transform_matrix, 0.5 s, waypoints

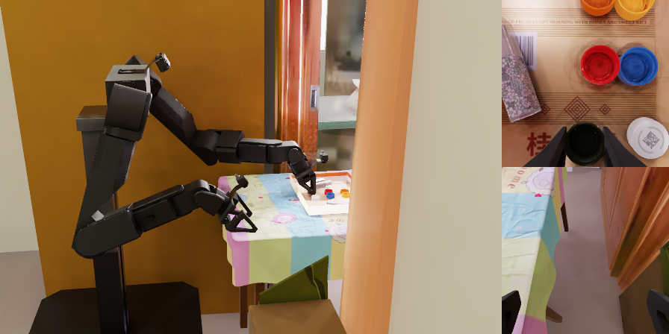R 332 -265 102, 83 1 -56, 1 -100 0, 99. L 608 135 22, 46 1 -89, 2 -100 0, 28. Camera 150 -1693 791, 12 93 -34, 99 -13 0
right matrix: 0.561 0.013 0.828 0.332 0.008 -1.000 0.011 -0.265 0.828 0.001 -0.561 0.102; gripper: 0.099
left matrix: 0.888 0.016 0.459 0.608 0.014 -1.000 0.007 0.135 0.459 0.000 -0.888 0.022; gripper: 0.028

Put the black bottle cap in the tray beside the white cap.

right matrix: 0.560 0.014 0.828 0.332 0.008 -1.000 0.011 -0.265 0.828 0.001 -0.560 0.101
left matrix: 0.885 0.015 0.466 0.613 0.014 -1.000 0.004 0.134 0.466 0.003 -0.885 0.024; gripper: 0.018
